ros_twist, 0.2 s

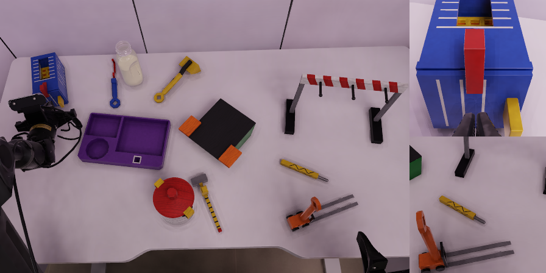R 99 -284 259, 86 12 -49, 13 -99 -2, 100. L 488 436 48, 86 21 -47, 24 -97 -1, 0. Camera -6 7 850, 44 2 -90, -1 -100 -3

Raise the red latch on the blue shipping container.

right_twist: {linear: {x: 0.000, y: 0.000, z: 0.000}, angular: {x: 0.00, y: 0.00, z: 0.00}}
right_gripper: {position: 0.100}
left_twist: {linear: {x: 0.034, y: 0.014, z: -0.003}, angular: {x: 0.00, y: 0.00, z: 0.00}}
left_gripper: {position: 0.000}
